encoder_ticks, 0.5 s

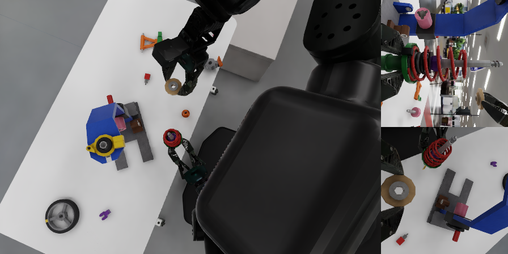R joints -44 -87 56 -144 -69 53 6, 303 -194 272, 23 42 -88, 88 -47 1, 52. L joints 4 15 -64 -51 -2 -58 31, 254 -56 111, 82 -57 1, -57 -82 2, 26. Camera 161 16 958, 7 -16 -98, -93 -38 0
1542,1060,2686,405,1263,2656,2117,52,2092,2220,1321,1468,2030,1391,2403,26

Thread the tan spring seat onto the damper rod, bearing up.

1568,1182,2546,357,1226,2809,2123,11,2092,2220,1321,1468,2030,1391,2403,0
